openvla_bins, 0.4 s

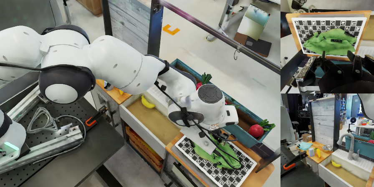R 291 180 964, 25 53 81, -68 -49 54, 71. Camera 1044, -1 -56 -83

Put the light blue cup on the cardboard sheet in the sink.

98 107 142 127 126 133 210
